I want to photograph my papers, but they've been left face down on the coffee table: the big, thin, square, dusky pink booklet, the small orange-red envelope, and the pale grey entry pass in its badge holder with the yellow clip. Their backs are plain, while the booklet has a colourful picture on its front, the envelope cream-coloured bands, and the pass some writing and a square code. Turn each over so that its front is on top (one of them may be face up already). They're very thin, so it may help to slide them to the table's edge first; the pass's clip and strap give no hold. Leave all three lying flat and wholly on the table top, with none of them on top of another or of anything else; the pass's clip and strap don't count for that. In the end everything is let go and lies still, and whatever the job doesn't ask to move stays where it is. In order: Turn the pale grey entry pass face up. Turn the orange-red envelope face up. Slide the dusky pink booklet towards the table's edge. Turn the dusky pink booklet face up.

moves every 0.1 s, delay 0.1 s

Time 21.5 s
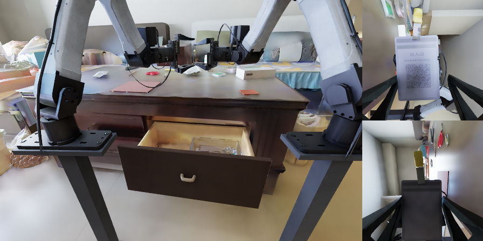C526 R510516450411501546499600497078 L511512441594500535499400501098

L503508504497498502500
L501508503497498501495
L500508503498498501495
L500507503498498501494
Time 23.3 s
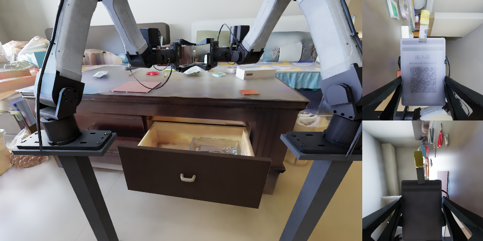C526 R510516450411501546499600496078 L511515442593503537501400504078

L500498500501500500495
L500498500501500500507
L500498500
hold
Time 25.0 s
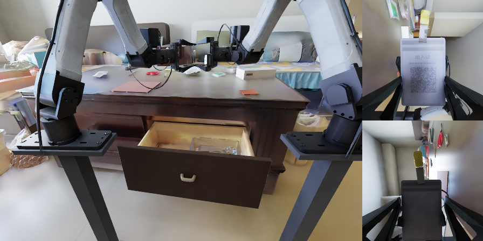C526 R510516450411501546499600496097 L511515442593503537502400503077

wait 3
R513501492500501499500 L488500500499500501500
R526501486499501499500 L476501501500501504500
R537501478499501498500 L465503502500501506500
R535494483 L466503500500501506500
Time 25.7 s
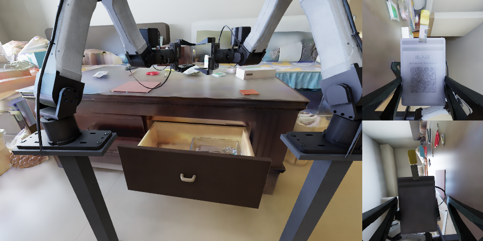C526 R517520447413505548501600491098 L506514445592504539504400501077

R531491485499505494500 L476509495500503513500
R525495484494508490500 L488518491499505520500
R524503483488511485500 L493523489499505526500
R526511487485514483500 L494522493500505528500
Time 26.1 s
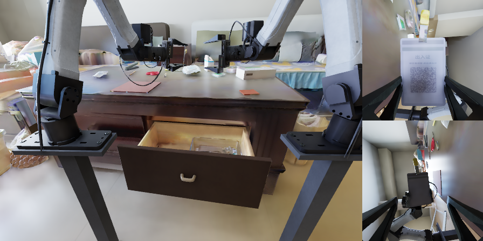C526 R523515443415510552506599489098 L501516446591516539518402500077

R529523490481517481500 L493522495501504529500
R531533488477518480500 L492525495500503531500
R531536487476518479500 L491528493499503532500
R531534485476518479500 L491528492499503532500
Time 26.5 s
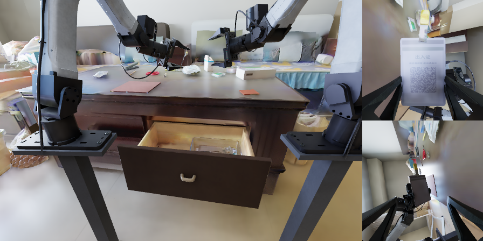C526 R531517441430534562520594471098 L501521447583541537546412494077

R531531485477518479495 L490526492500503532500
R530525485478518480495 L488526492500502532500
R528519485479517480500 L487527492500502532500
R529516485480517480500 L486529493499502533500
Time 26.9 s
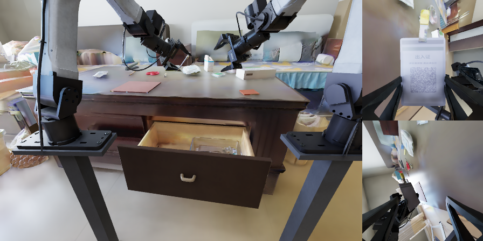C526 R538523438448557564529582450093 L500523448569561538569429489077

R530516484480518480500 L485531494498501533500
R531517482479518480500 L485535494498501533500
R532517480478519480500 L483542493496500534500
R533516479478519480500 L482546492495500535500
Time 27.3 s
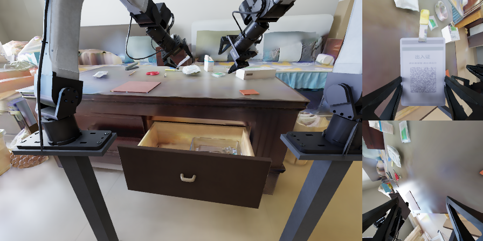C526 R544524436467572560533569436093 L500524448554574541584447485078

R533519478477520480495 L481543493496500535500
R534524477476520480495 L480539494496500535500
R535530476474520479500 L479539495497499535500
R536533474473520479500 L479540495497499535500
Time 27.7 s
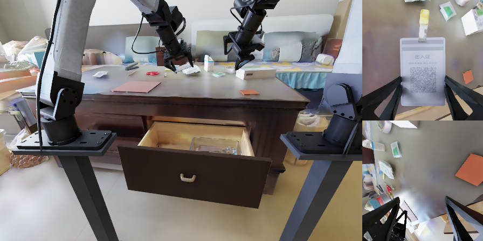C526 R550524434488584553531554422089 L499530449531585543595474483078

R533530473475518480500 L479551493496499529500
R531526473477516481500 L479560492495499523500
R529522473479515482500 L479565492495498518500
R530522473478516481500 L481553492495498513500
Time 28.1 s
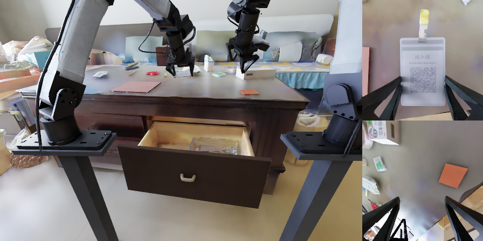C526 R556527432507591540525537411089 L497540449513589543598494482078

R532522472476517480500 L485540492496498509500
R534524470474518478495 L490526493497499506500
R536525467473519477495 L492520494497499505500
R532528467477515480500 L491521492496499505500
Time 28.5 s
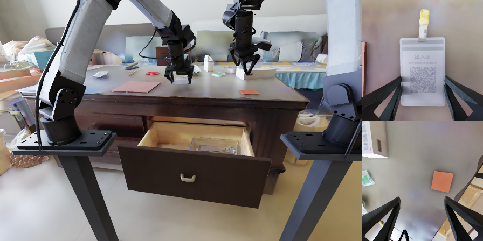C526 R562531431524594524514521403085 L496545449510590543598498483078

R527528469481511484500 L490521491495499505500
R523525472484508487500 L491521491495499504500
R519523476486506489500 L493517493496500503500
R518523477487505490500 L495510496497500502500
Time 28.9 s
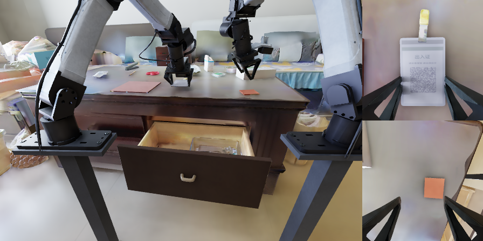C526 R565536428532594514508513401085 L494550447506591540599501483078

R517522477487504490500 L498502499
R516521477488504491500
R516523477487503491500
R516524477487503491500
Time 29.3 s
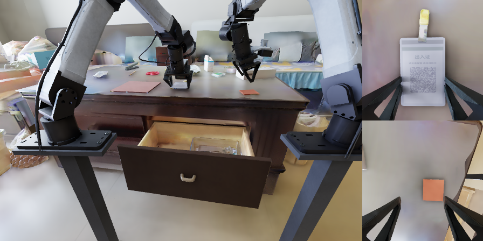C526 R565539428534593512506511401085 L494550447506591540599501483078

R516522478487503491500
R515519478488503491500
R514516479489502492500
R514514479489502492500
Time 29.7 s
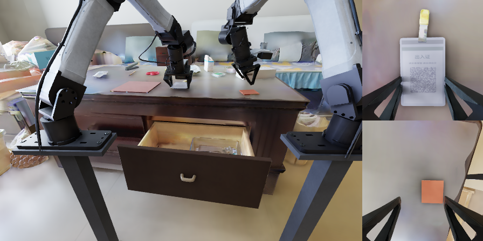C526 R566541427535593511505509401085 L494550447506591540599501483078

R514514479489502492500
R514514479489502492500
R513512479490501493500
R510507483492501495500
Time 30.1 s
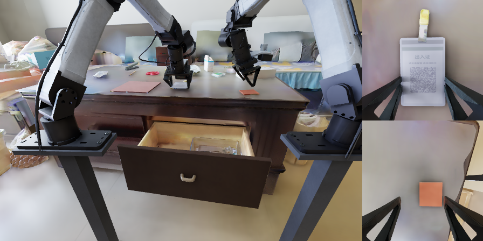C526 R568544425539592506505504400085 L494550447506591540599501483078

R506501489495500497500
R503499495497500499500
R501499497
hold
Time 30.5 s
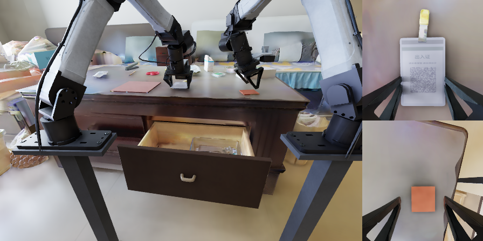C526 R569544422542591502504500400085 L494550447506591540598501483078

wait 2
R499500502
R499500502
R499500502
R499500502
R499500502
R499499502
R499500502 L500500500500500500521
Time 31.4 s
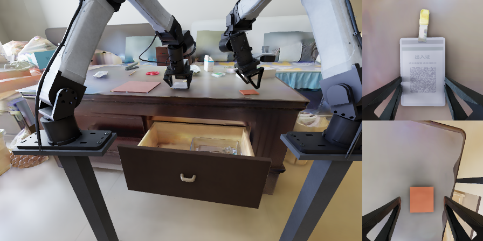C526 R569544421542591501504499400085 L494550447506591540598501483081

R499500502 L500500500500500500521
R499499502 L500500500500500500513
R499499502
R499499502
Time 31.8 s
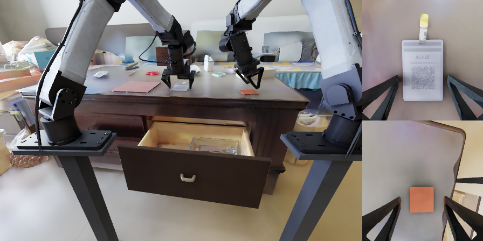C526 R569544422542591501504500400085 L494550448506591540598501483097

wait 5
L500491499
L500481500
R500509500 L500475500
R501515500 L501470501
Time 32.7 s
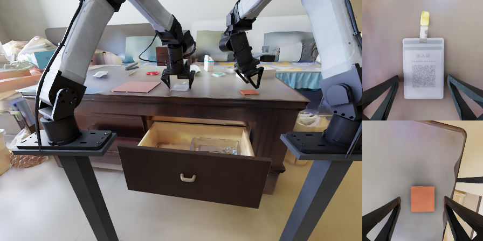C526 R569544422542591501504500400085 L493549447505592538598502483097

R502520499 L502469502502500498500
R502519498 L502471503503500498500
R501517498 L502469503504500497500
R500513500 L503468504504500497500
